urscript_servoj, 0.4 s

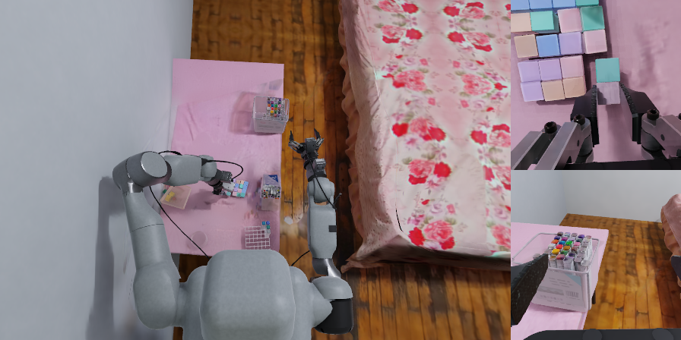R joints -57 80 32 95 8 -23 -10, 665 -219 261, 96 13 -25, 14 -99 0, 100. L joints -32 -73 122 -80 -58 7 27, 448 120 34, -4 -16 -99, -97 24 0, 18. Camera 56 -6 1448, 34 -1 -94, 1 -100 2
servoj([-0.9920, 1.4037, 0.5523, 1.6632, 0.1320, -0.3967, -0.1662]) # right
rq_move(0) # right
servoj([-0.5571, -1.2777, 2.1215, -1.3909, -1.0067, 0.1151, 0.4643]) # left
rq_move(209) # left

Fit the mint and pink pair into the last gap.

servoj([-0.5050, -1.2659, 2.0794, -1.3563, -0.9669, 0.1316, 0.4722]) # left
rq_move(242) # left
